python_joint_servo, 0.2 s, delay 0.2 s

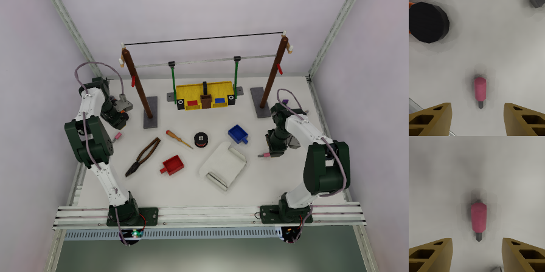R joints 5 90 60 -60 -3 91, 261 -276 65, -1 4 -100, -100 -7 1, 39. L joints 15 117 99 -69 0 54, 394 410 90, 6 2 -100, -64 -77 -5, 43. Camera -172 10 950, 50 0 -87, -1 -100 -1
right.servo_j([0.090, 1.568, 1.050, -1.054, -0.045, 1.589])
right.gripper.move(0.039)
left.servo_j([0.254, 2.041, 1.736, -1.202, -0.007, 0.943])
left.gripper.move(0.043)

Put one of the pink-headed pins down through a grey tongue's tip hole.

left.servo_j([0.284, 2.071, 1.695, -1.219, -0.024, 0.952])
left.gripper.move(0.044)
